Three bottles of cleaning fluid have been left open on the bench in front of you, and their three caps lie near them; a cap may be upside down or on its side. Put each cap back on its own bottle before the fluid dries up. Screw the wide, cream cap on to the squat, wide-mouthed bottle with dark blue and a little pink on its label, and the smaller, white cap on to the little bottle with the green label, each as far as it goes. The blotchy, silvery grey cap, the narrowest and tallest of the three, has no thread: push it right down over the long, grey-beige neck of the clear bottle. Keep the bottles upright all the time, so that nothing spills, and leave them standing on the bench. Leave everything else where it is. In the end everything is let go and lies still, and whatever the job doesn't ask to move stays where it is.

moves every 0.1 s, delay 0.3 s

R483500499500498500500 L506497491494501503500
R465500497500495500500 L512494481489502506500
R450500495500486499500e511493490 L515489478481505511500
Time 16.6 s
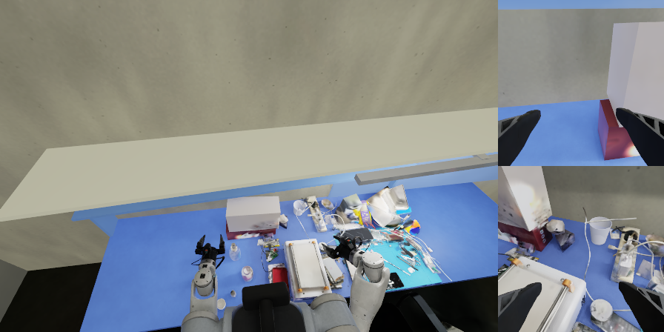C546 R590772366457557570587504550083e579761259 L438772377501527596600501499083e446763237

R446500495499479498500e527488496 L514491478473507515500
R448502493499474498500 L509489477479511516500
R469501496500484500500 L509489491485506509500
R472501498501484500500e524488510 L509494489475506511500e369413589
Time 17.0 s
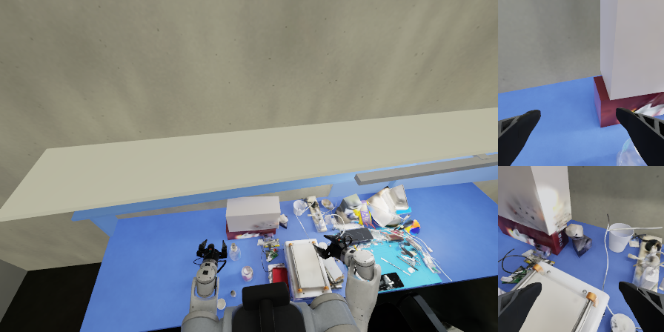C546 R575772366448557564579503561083e580760257 L442772369500550587599512493083e439762238

R458500496502476501500e530485517 L510494479463510516500e381389614
R451503493501473501500 L501500464452514523500e395361625
R449501495502477502500 L489505448442517530500e412331625
R448499496503480503500e511493526 L471507435436518536500e434294618
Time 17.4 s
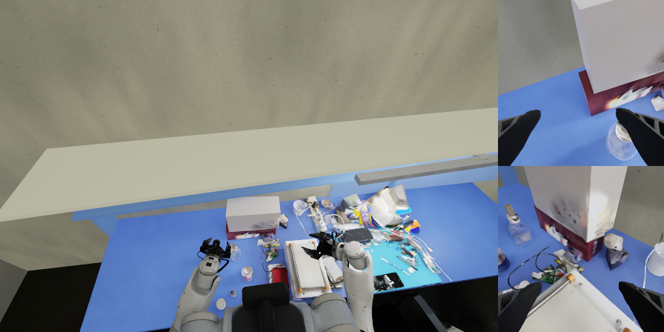C546 R559771365432556547558502582083e590756261 L451766368508559580596516479083e412753252

R459499496502489502500e512492516 L450506425432518540500e463257600
R473501497500497499500 L430502418430516542500e500226579
R485500497 L414495413432511543500e532214553
R494499499 L401486413435506544500e559215528
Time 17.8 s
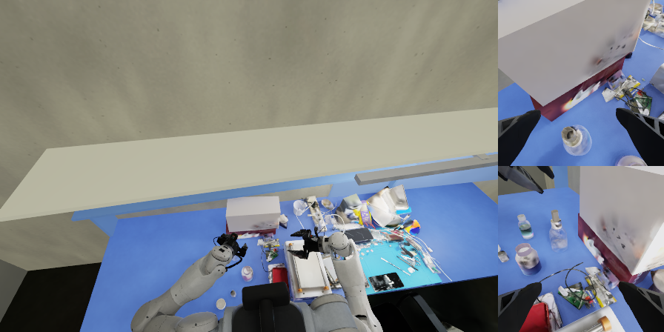C546 R538771363419553526530500595083e596754270 L476763364527574562584512448083e398734281

Re510492501 L388478424446495542500e565237501
Re512491501 L382470439458484540500e568263476
R500502498 L384466461470477534500e561304460
L395464482481473527500e550349452
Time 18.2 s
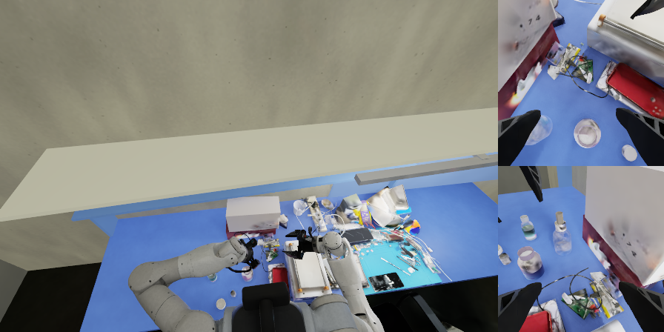C546 R533771363419553525529500596083e597753271 L491767346530592524556503417083e399703304

L418466498491475519500e536398453
L452474507499483510500e520447467
L486491506502495503500
hold
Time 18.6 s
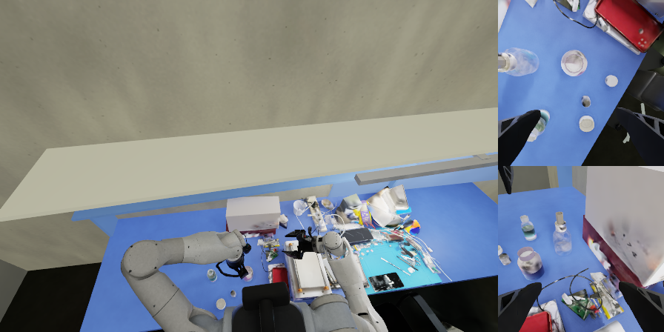C546 R533772362419553524529500596083e599751271 L469763333501600496561496421083e410661305

hold
hold
hold
L501515495500500500466
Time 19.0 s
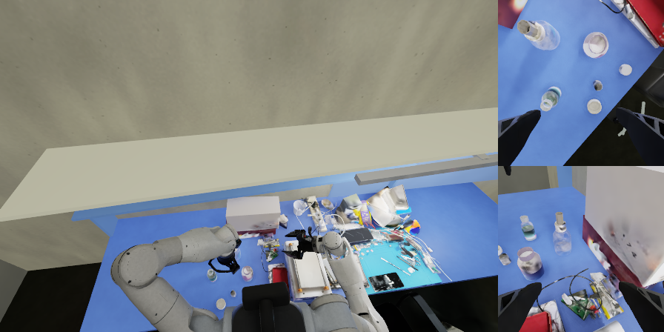C546 R533771362419553524529500596083e599751271 L461759334496600496569500427083e414650298

L502531489500500499466
L503546480499500499480
L503554478500500499500e513516528
L504557475500501499500e512523531
L504556474501501499500
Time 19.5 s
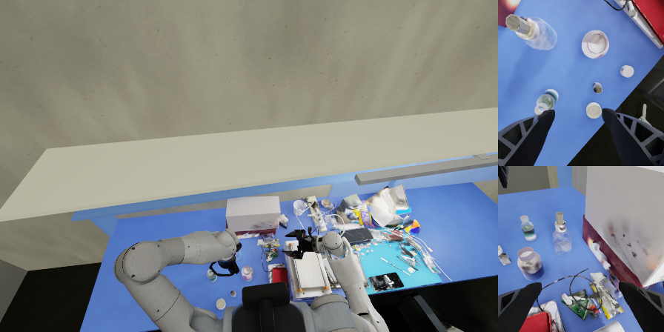C546 R533771362419553524529500596083e600751271 L462767332497600498569500428051e415652302

L506554475
L506552477499500499500
L503539488e501537518
L500527494e498528510
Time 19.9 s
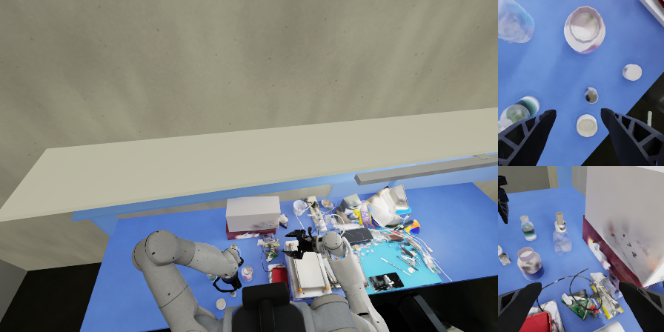C546 R533771362419553524529500596083e600751271 L464791324499600500569501427049e419663314

L501513500
L501504500
hold
hold
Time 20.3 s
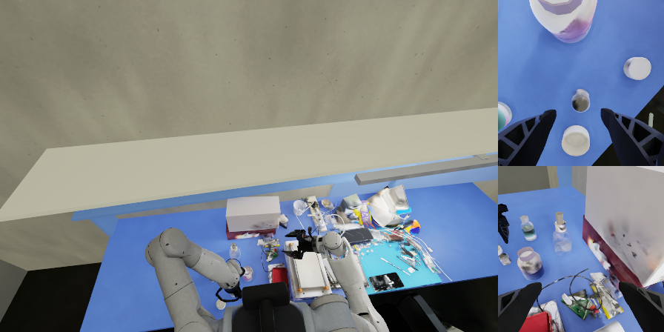C546 R533771362419553524529500596083e600751271 L465804319499600500569500427049e421676321

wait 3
L500512499
L499523498
L497527496
L497525497
L498519498
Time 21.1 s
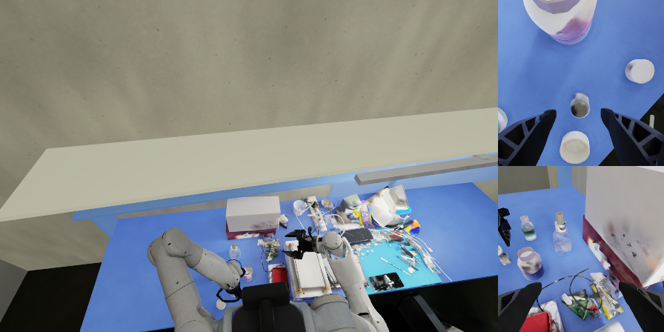C546 R533771362419553524529500596083e600751271 L465807319500600500569500427049e422678322

L498513499e497513501
L498507500500500500461e496508499
L499503500500500499461
L500501500500500499476
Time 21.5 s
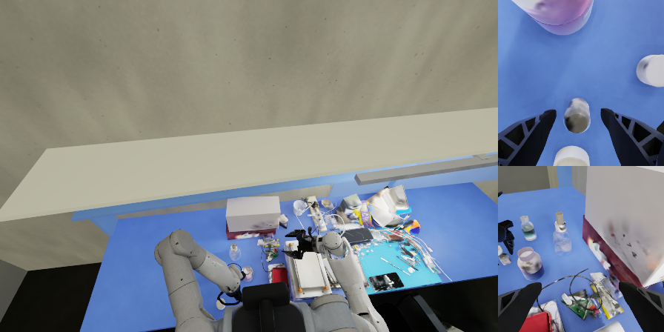C546 R533771362419553524529500596083e600751271 L465817318500600500569500427049e424687325

L499500499500499500484
L499500499500499500484
L499501499500500500484
hold
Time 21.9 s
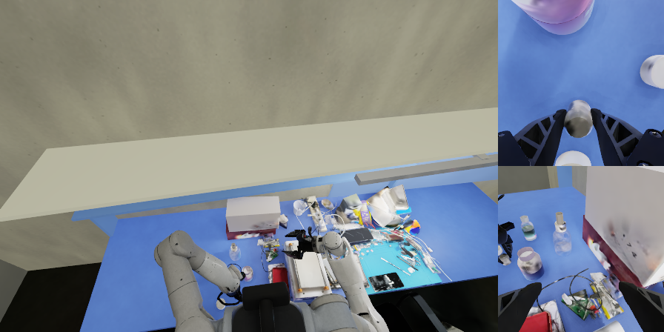C546 R533771362419553524529500596083e600751271 L465819319501600500568500427027e423689325

hold
hold
hold
L499482502
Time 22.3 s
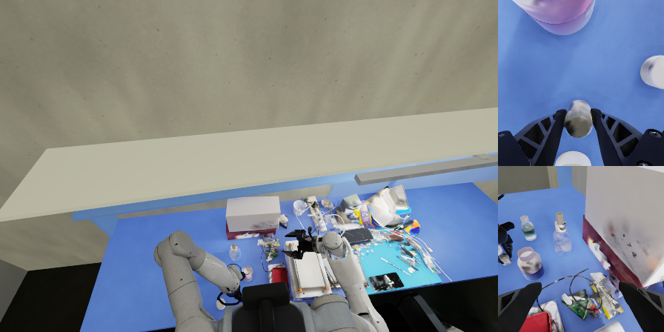C546 R533771362419553524529500596083e600751271 L465819319501600501568500427027e422687325

L498464506
L499454528
L498454544
L497457558e491474485
L496461560e494484489
L497457558
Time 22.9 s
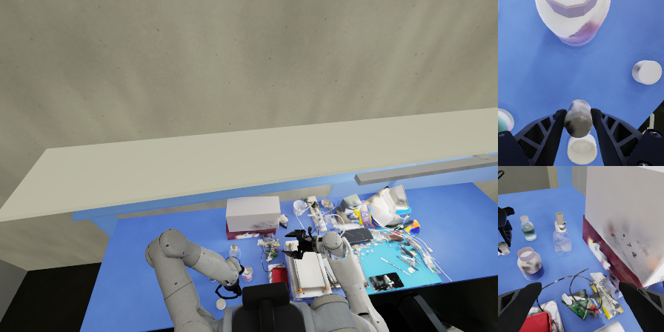C546 R533771362419553524529500596083e600751271 L464805325500600499568499427027e420677321

L497451554
L498454553
L498460554
L499477542e522489507
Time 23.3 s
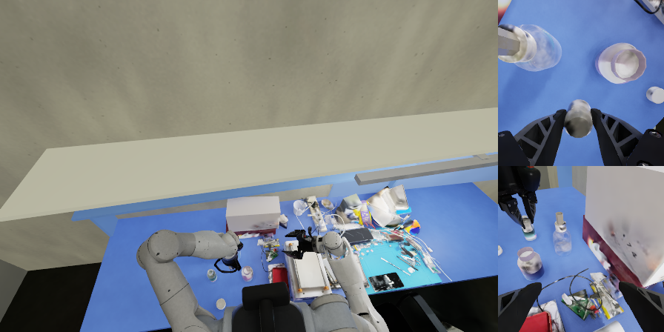C546 R533771362419553524529500596083e600751271 L463787347500600499568499427027e419668316

L499490530e525490508
L497497514
L498498506
hold
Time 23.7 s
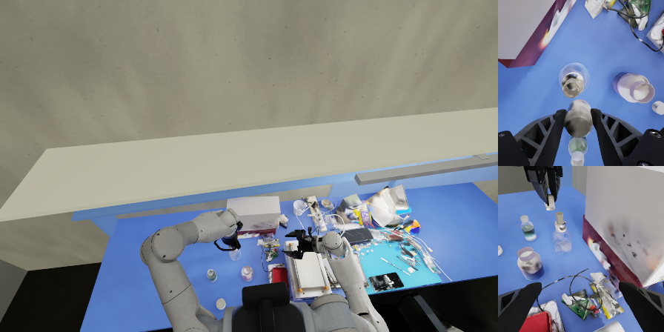C546 R533771362419553524529500596083e600751271 L463775365501600500568499427027e423663316

hold
L503501503500500501490
L506502505
L505503503e518494504
L504504503e521492504
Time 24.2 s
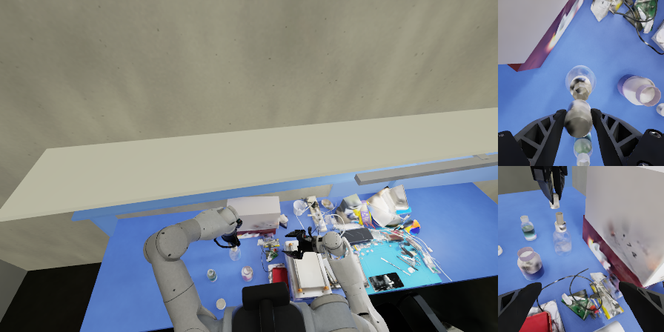C546 R533771362419553524529500596083e600751271 L463774367500600500568500427027e427662317

L503505505
L503504504
L502507501
L501508500e514498504
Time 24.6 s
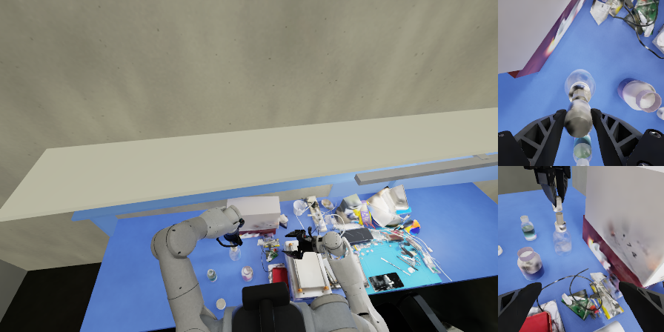C546 R533771362419553524529500596083e600751271 L465776369500600500568500427027e433660319

L500510499e517497504
L499508501
L499509500
L500511499
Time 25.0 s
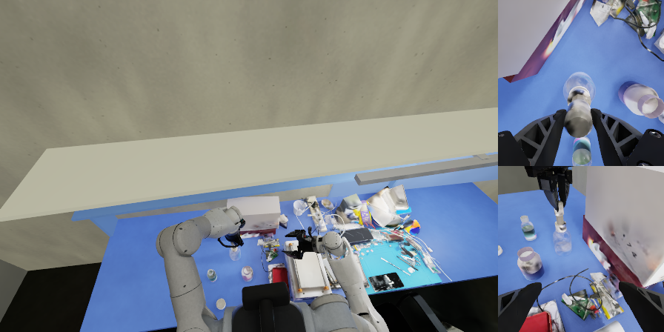C546 R533771362419553524529500596083e600751271 L466779369500600500568500427027e436661320

L500507499
L500506500e508501503
L500508500e509502503
L499506500
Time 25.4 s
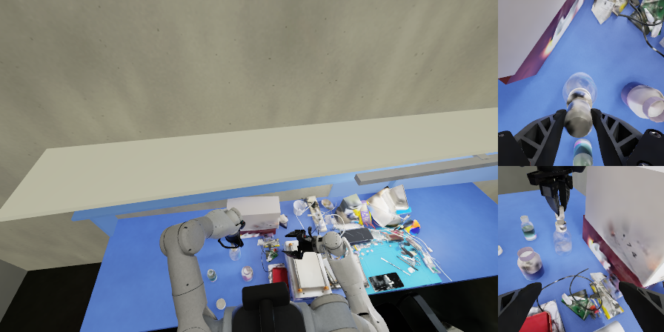C546 R533771362419553524529500596083e600751271 L466782370500600500568500427027e438662322

L499506499
L500506499
L500506499
L500505499
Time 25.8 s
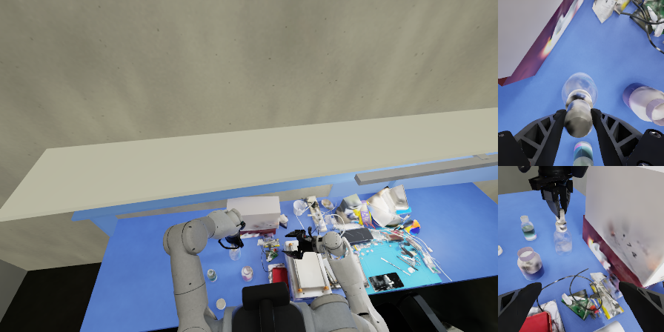C546 R533771362419553524529500596083e600751271 L466785370500600500568500427027e440663323

L500505499
L500505499e506501502
L500505499e507501502
L500503499
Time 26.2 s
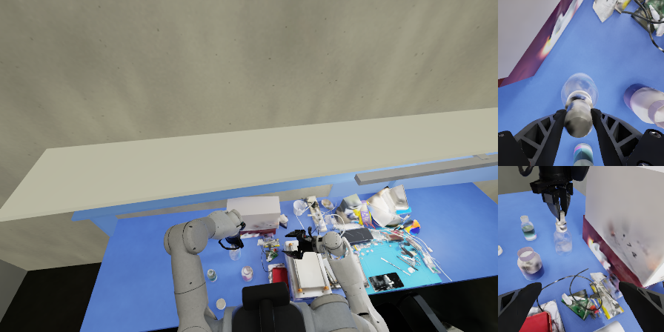C546 R533771362419553524529500596083e600751271 L466786370500600501568501427027e441664323

L500504499
L500505499
L499504499
L500500500
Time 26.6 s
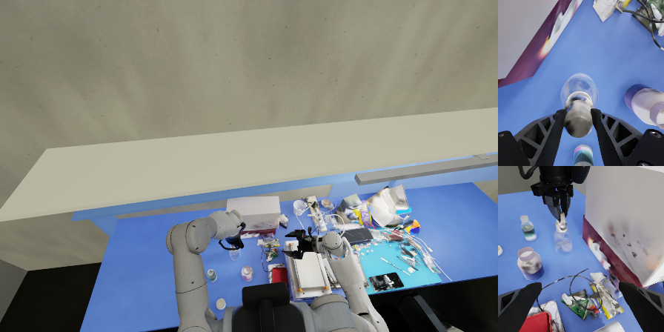C546 R533771362419553524529500596083e600751271 L466787370500600501569501427027e442664323

hold
hold
hold
L500498500
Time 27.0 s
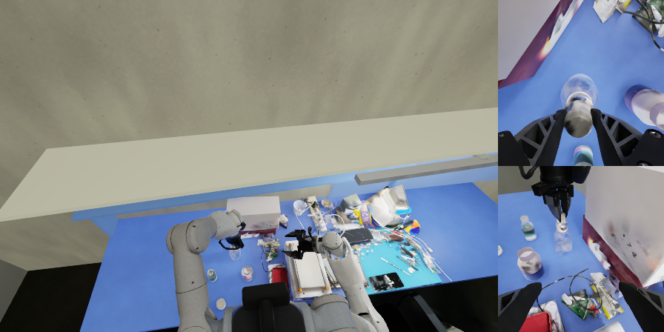C546 R533771362419553524529500596083e600751271 L466787370500600500569500427027e442664324

L500495500
L500496500
L500498499
hold
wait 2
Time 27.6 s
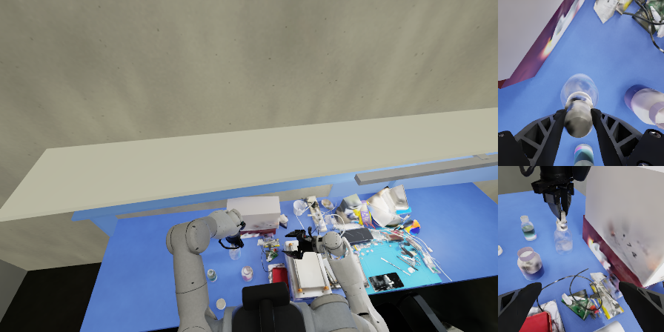C546 R533771362419553524529500596083e600751271 L466786370500600500569501427027e442663323

hold
R486505490500500500485 L500502500
R472510480500500500485 L500505500
R458515468499497498492 L500504500500500500522
R452518463499495495500 L500502500500500500522
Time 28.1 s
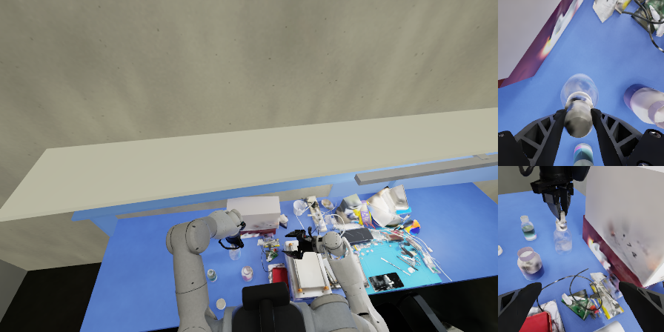C546 R532772362419553525529499596079e599751271 L466786370500600500568500427027e442663323

R448518460500493493500 L495485499500500500516
R449518460500492492500 L490468497
R450519461499490490500 L471468490502503497500
R451519463500489489500 L455478482502507494500
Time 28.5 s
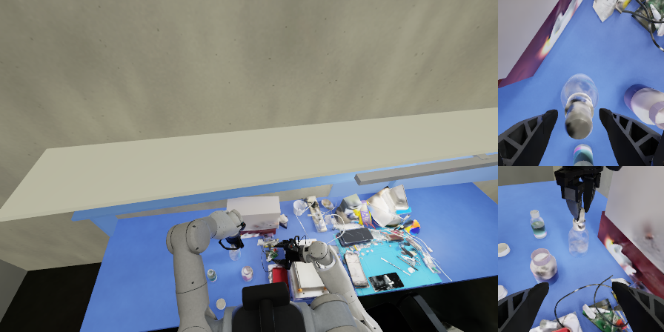C546 R518777353421557523527499596068e596753266 L466787370500600500568500427046e442664323

R452518465500489489500 L450486476501511490500
R453519464499488489500 L454489477503514487500e444496461
R452519464499488489500 L456487477504516486520e445501456
R452519464499488490500e461515526 L462483478505517485520
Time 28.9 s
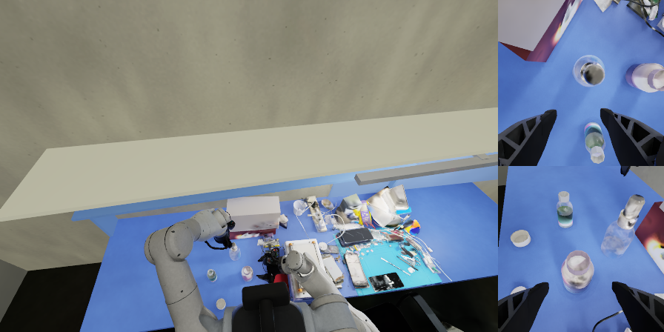C546 R496788336431571512513496599068e591756272 L452775366506600502562498421048e429654312

R451518463499489491500e455515519 L463479481508518484510
R451519463499491492500 L463479482509518484500
R453522466499491493500 L461479484509515486500
R455525469499493494500 L460479485510513488500
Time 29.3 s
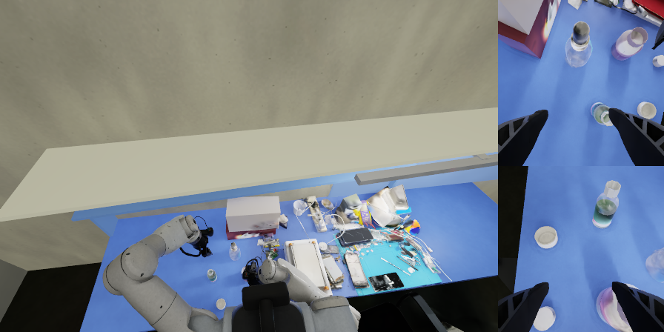C546 R479795323441581501498497600068e581761282 L436769358526597504541493409067e410654297

R468523480499497497500 L468485489506507493500e481515471
R481519487 L476490493e490509482
R493512495 L489494497
R497504497e493502490 L496498500
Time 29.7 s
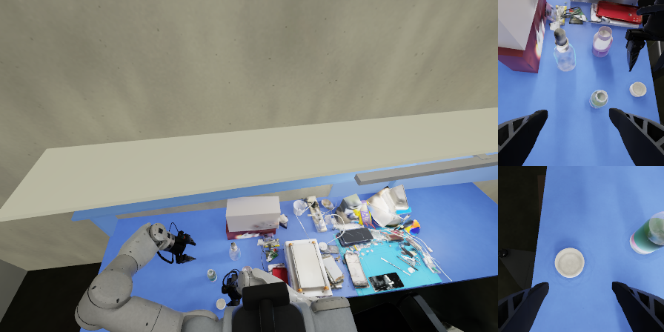C546 R458805310450586494486499599068e561766285 L419760350548587507515499401067e396659280

Re495501492
hold
hold
hold
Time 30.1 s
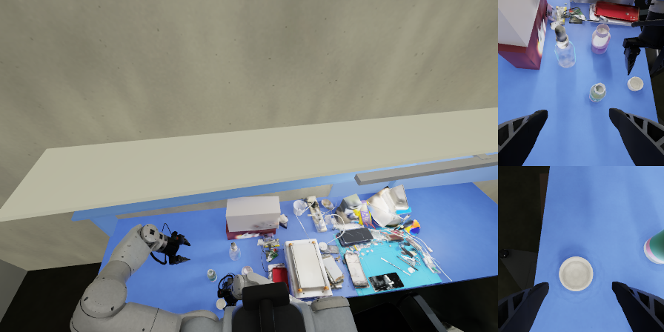C546 R455809308450587493485499599068e556767282 L415758349549587507515500401067e394661276

R495510499
R489521498
R493516496e491501491 Le500500499
R494514496e490501489
R495509498e494500497 Le500500499
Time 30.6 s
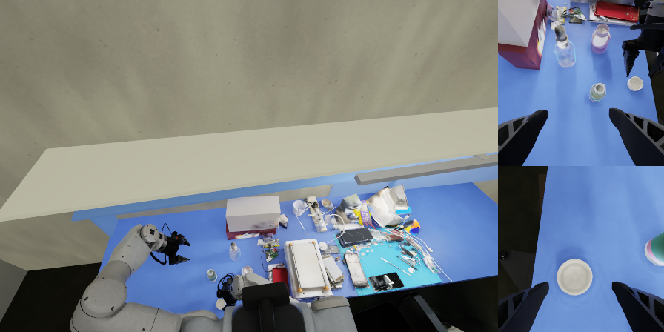C546 R454810308450586494486499599068e555767280 L414758349549587507515500401067e394661276

R499505497e500500505 Le500500499
R496510499
R494513499
R496508497e496500502 Le500500499
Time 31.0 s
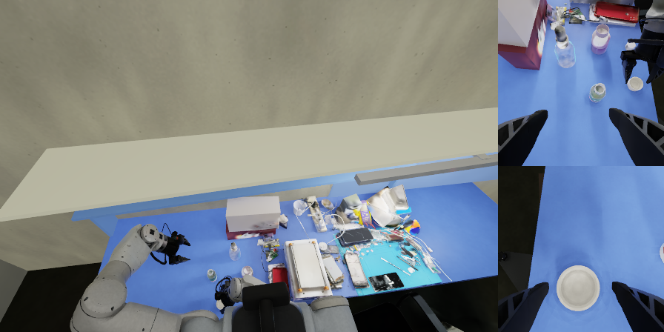C546 R450816306450586493486500599068e552767277 L415758349549587507515500401067e394661276

R497505498
R498504500500499499461
R498503499500499499461
R498500500500499500475
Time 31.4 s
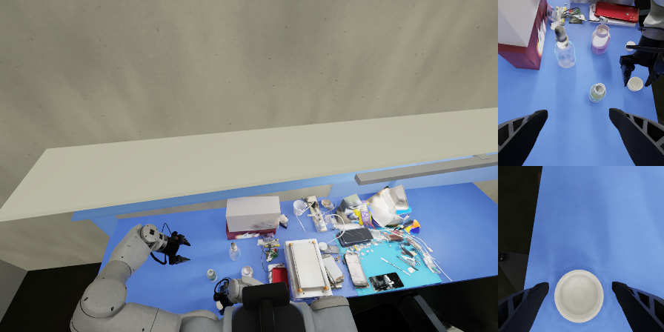C546 R449820306450586493486500599068e551767278 L415758349549587507515500401067e394661276

R500500500500500500483
R500500500500500500483
R500500500500500500483
R501483501 L516498498500501497500
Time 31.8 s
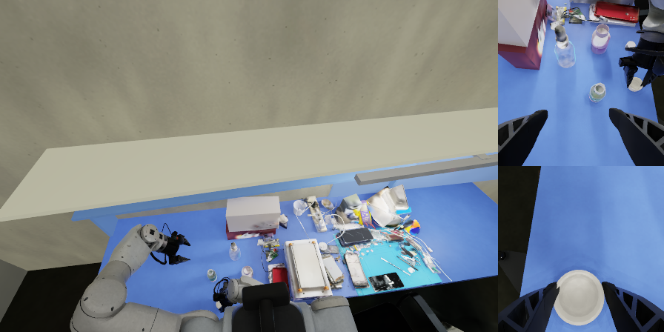C546 R448821306451587492485500599047e551767279 L414758349549587507515500401067e394661276

R503465503 L532496496500502495500
R507452515503495505490 L544493496499506486500
R513451523504491509490e516498515 L548492496497509478500
R516460528507485515490e524498505 L543495495496509475500
R515468526509481521490 L540495496497509474500
R518475523510480523490 L539495496497508473500
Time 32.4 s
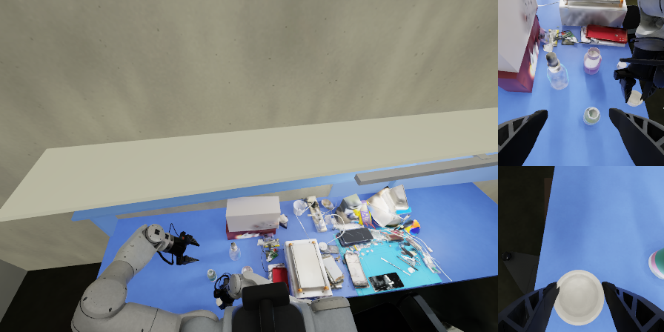C546 R451807308448585490480499598047e554766284 L429755347562578502508496400067e393664278

R516475522512481524490 L540495496497508473500
R515476520514483524490 L542496496498507477500
R514476517514484525490 L544496495498506480500e502525521
R513477516515485526490 L535496495499504489500e501516511
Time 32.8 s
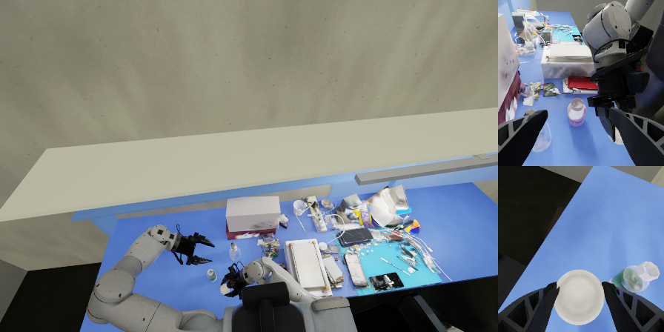C546 R457793317428567482456475586047e566765285 L447752345587547488492491401067e391675287

R513477516517487526490 L525498497500502497500
R513477515517490527490 L514497499
R512477515518491528490 L505499499
R512479514518494527490
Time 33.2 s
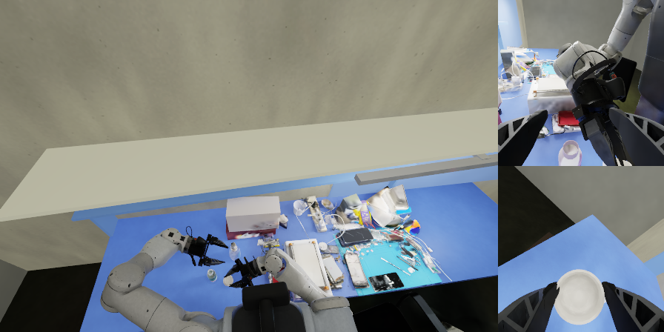C546 R461783323413543475453443567047e575763286 L461751343595526481483491402067e392683294

R512478515518496528490
R512476515518498529490
R518475513522497531490e534460560
R524468514524497536490e521468549
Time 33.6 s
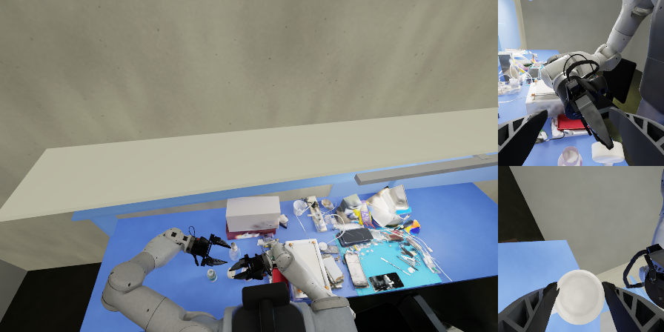C546 R466770329405509471480409537047e578761287 L464750342595526480482491402067e392682294

R532462516526498539490e510476540
R535461514522496532490e511476535
R536462512516495524490e513474531
R529472506511494515490e511480523
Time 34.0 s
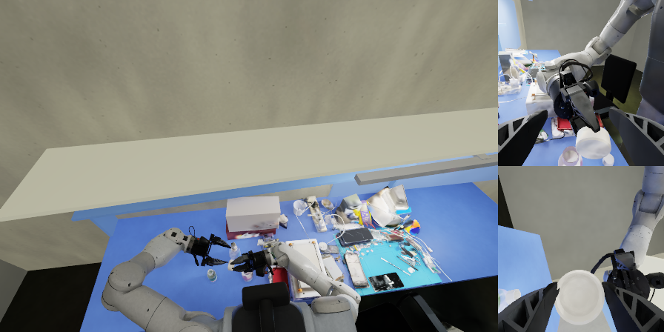C546 R466764336404491475504402520046e585755298 L464750342595526480482491402067e392682294

R517487503506496506490e506488513
R504499501
R500502499
hold
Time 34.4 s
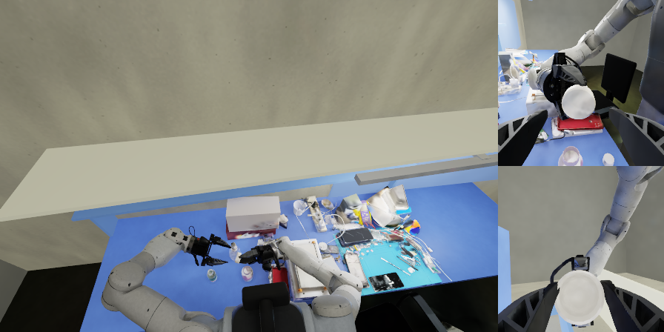C546 R475753339409473468527404505046e588749305 L464750342595526480482491402067e392682294

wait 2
L511503499
L522506497
L526507494
L524507494499500499500
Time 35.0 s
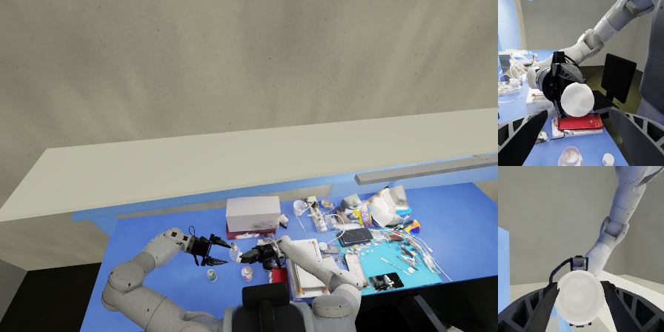C546 R476753339409473468527404504046e588748306 L465750343595526481482492402067e392682295

L517505495
L512503496
L507502498500500500461e498504499
L503501498500500500461e498504498
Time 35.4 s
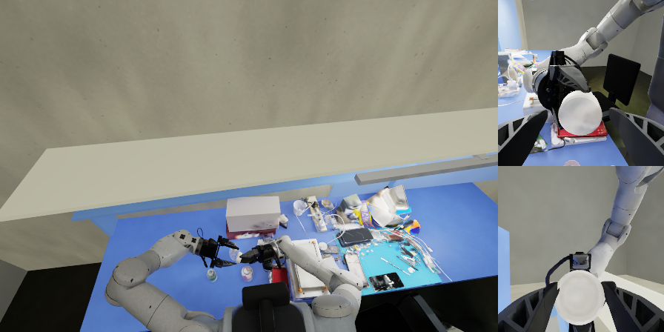C546 R476753339409473468527404504046e588748306 L475753341595525481483492402067e394682297

L500501499500500500476
L500501499500500500483
L500500499500500500483
L500500499500500500483
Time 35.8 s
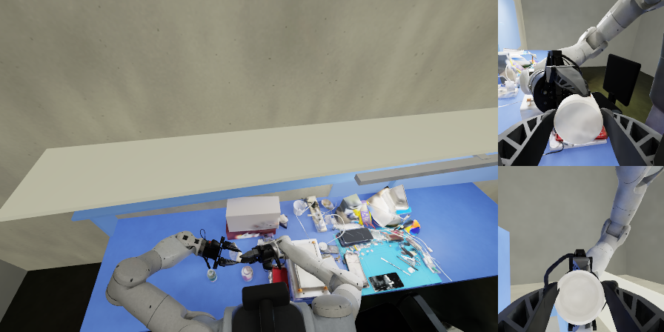C546 R476753339409473467527404504046e588748306 L477753340595525481483492402047e394682298

R500500500500500501522
R500500500500500501522
R499500500500500500516
hold
hold
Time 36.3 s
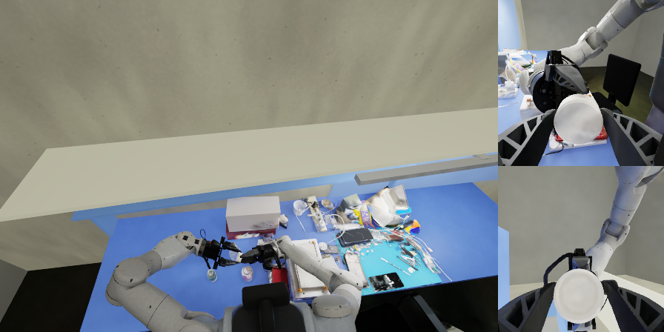C546 R476753339409473468527404504059e588748306 L477753340595525481483492402047e394682297

hold
hold
R515505504
R531511510
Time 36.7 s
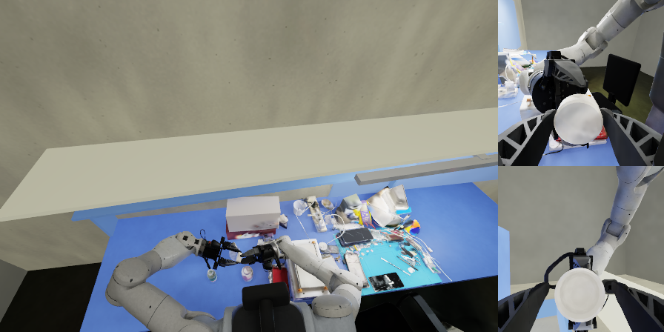C546 R476753339409473468527404504067e588748306 L477753340595525481483492402047e394682297

R526522507490505492500 L494512500
R513526498481508485500e531484487 L488523500
R507523491474510484500e535477487 L498537498498499512490
R504521493470512482500 L510544496498498524490
